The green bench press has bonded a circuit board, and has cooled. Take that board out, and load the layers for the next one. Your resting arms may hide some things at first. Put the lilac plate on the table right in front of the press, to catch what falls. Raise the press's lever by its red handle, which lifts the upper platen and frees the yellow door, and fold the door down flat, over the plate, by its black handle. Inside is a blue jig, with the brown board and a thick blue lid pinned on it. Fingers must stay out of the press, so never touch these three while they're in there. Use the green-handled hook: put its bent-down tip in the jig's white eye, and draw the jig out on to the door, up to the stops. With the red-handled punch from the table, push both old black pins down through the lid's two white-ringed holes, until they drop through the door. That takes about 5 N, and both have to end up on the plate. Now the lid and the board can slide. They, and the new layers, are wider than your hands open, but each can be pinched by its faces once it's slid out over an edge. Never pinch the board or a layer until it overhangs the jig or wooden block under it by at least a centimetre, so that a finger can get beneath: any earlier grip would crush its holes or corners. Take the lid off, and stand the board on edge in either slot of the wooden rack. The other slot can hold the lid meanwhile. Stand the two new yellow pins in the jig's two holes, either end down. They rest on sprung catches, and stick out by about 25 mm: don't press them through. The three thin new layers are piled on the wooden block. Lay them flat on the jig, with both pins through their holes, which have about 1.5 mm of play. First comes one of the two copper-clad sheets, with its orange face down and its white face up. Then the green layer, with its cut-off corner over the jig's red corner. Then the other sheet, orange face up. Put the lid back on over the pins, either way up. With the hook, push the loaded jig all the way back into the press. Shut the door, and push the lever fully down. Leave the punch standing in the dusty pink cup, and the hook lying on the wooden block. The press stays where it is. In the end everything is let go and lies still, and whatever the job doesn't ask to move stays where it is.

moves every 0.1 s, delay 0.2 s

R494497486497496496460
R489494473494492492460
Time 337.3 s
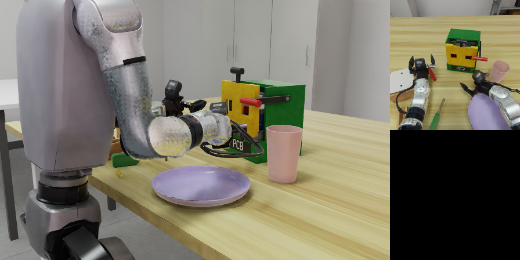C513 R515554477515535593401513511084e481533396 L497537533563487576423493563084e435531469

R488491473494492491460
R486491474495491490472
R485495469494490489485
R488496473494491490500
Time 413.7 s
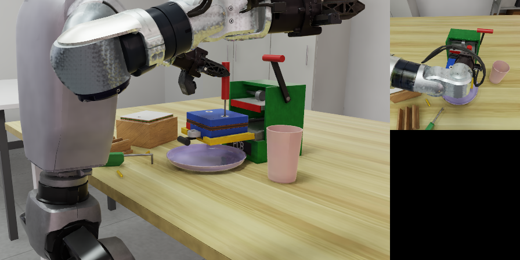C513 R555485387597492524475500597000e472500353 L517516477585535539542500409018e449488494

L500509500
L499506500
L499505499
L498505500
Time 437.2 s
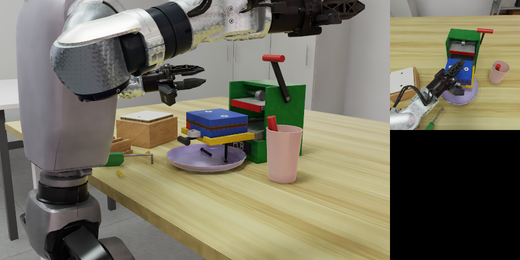C513 R555485387597492524475500597000e472500353 L502515476599487499489415449027e419510495

L476511521480493497500
L477519521481492499500
L483516514486494500500
L486520514489494502500
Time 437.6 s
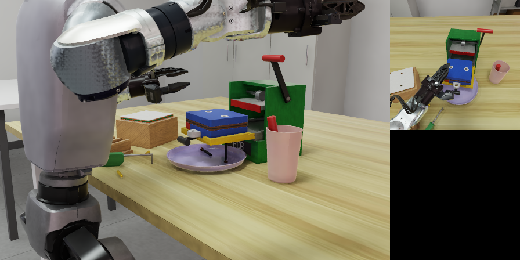C513 R555485387597492524475500597000e472500353 L493518483598485511488405471027e411510493

L487526514490494503500
L486534516489493505500
L491522511493495503500
L492520509494495503500
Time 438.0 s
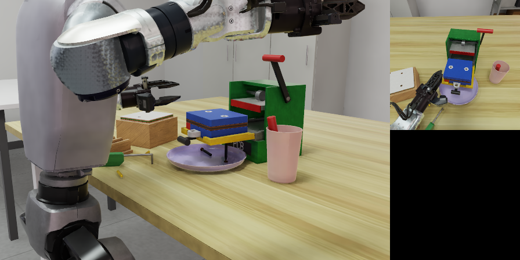C513 R555485387597492524475500597000e472500353 L488527488597490520493401485027e407511490

L492521508494496503500
L491523509493495503500
L493519509494496503500
L494515507495497502500
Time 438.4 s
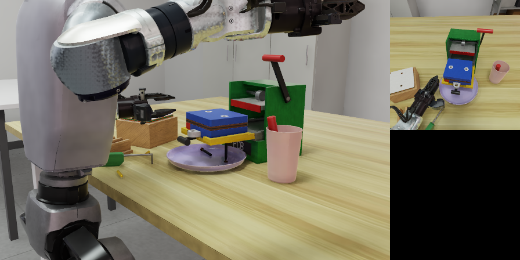C513 R555485387597492524475500597000e472500353 L485535491596496527498400493027e405513489

L495513506496497502500
L495509504497498501500
L499505503
L503503503
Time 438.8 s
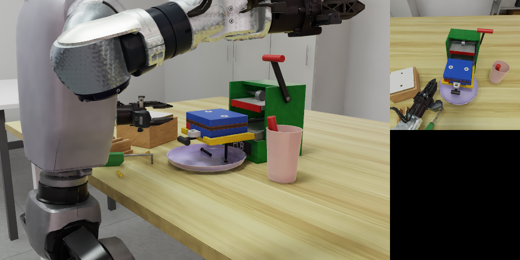C513 R555485387597492524475500597000e472500353 L484540493595500530501400498027e405514488

L506502504499499500500
L506502504
L505502504
L502501503
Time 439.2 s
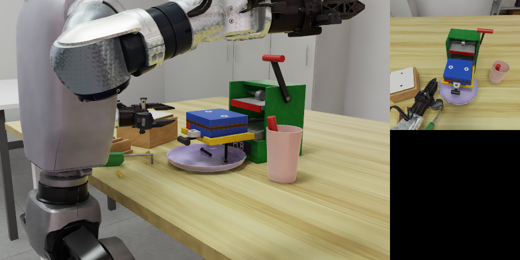C513 R555485387597492524475500597000e472500353 L485541494595500530501400499027e406515488

hold
hold
hold
R501502500501500500500e501502501
